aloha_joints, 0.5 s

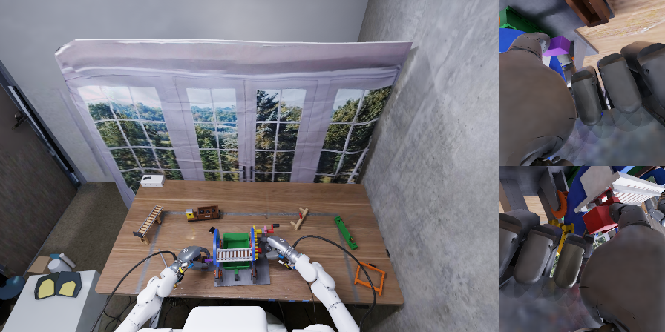R joints -65 -41 -13 -105 -13 18 16, 463 -74 122, -4 70 -71, -100 -5 1, 19, tips -69 -147 225, -68 -175 226, -35 -148 128, -15 -150 123, 1 -156 117. L joints 80 49 6 -118 25 2 -8, 438 162 70, 5 -50 -87, 99 12 -1, 11, tips -53 160 216, -53 179 218, -27 155 120, -5 155 118, 13 161 109. Camera -129 -55 1312, 70 1 -71, 1 -100 -1
[1.403, 0.857, 0.108, -2.060, 0.437, 0.033, -0.131, 0.12, -0.053, 0.160, 0.216, -0.053, 0.179, 0.218, -0.027, 0.155, 0.120, -0.005, 0.155, 0.118, 0.013, 0.161, 0.109, -1.136, -0.722, -0.229, -1.835, -0.233, 0.315, 0.273, 0.20, -0.069, -0.147, 0.225, -0.068, -0.175, 0.226, -0.035, -0.148, 0.128, -0.015, -0.150, 0.123, 0.001, -0.156, 0.117]

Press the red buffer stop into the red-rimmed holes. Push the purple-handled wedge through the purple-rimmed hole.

[1.382, 0.837, 0.147, -2.088, 0.464, 0.078, -0.140, 0.00, -0.053, 0.160, 0.216, -0.053, 0.179, 0.218, -0.027, 0.155, 0.120, -0.005, 0.155, 0.118, 0.013, 0.161, 0.109, -1.129, -0.716, -0.242, -1.805, -0.244, 0.332, 0.262, 0.00, -0.069, -0.147, 0.225, -0.068, -0.175, 0.226, -0.035, -0.148, 0.128, -0.015, -0.150, 0.123, 0.001, -0.156, 0.117]
